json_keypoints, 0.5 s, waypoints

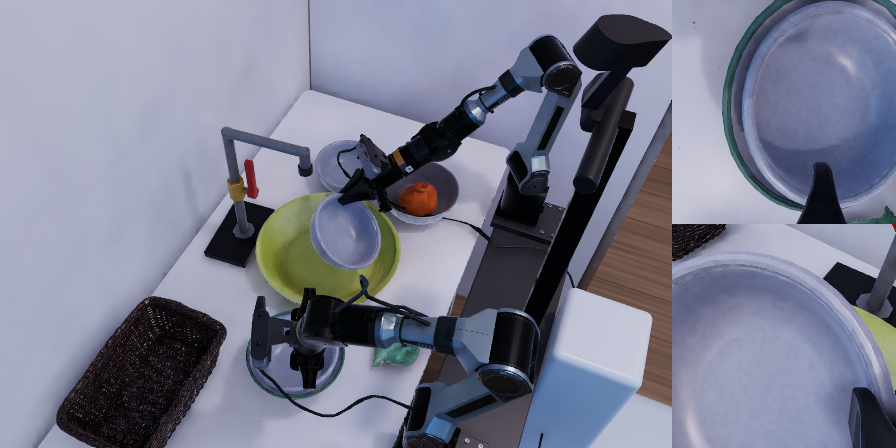R 318 -57 174, 65 55 -52, 65 -76 1, 7. L 241 284 179, 31 -22 -92, 41 -85 34, 50. Camera -46 754 1186, 27 -57 -78, -90 -43 0
{"right": {"points": [239.5, -123.3, 236.7, 308.9, -46.7, 174.2, 326.6, -67.3, 174.5]}, "left": {"points": [203.5, 310.5, 290.2, 255.5, 254.5, 191.4, 226.9, 313.4, 167.5]}}

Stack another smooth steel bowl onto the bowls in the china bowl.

{"right": {"points": [238.0, -111.3, 242.0, 303.9, -44.2, 166.8, 313.9, -61.2, 163.1]}, "left": {"points": [212.5, 244.1, 314.6, 254.2, 181.4, 214.8, 234.1, 244.3, 191.5]}}
